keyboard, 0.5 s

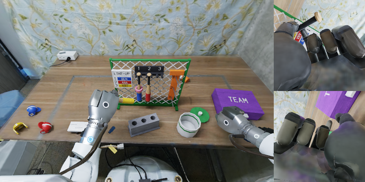R 407 546 352, 60 41 68, 72 8 -69, 13, tips -49 -148 233, -48 -171 233, -22 -139 139, -2 -145 134, 13 -153 126. L -124 431 364, -31 61 73, 14 -74 66, 7, tips -47 162 213, -49 180 215, -21 151 135, -3 156 125, 14 163 110. Camera 630, -2 73 69, 100 2 0

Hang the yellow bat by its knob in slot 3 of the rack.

R> d75 f37 s20 k7 e6 l4 L> d91 r20 s6 i9 e28 j22 x7
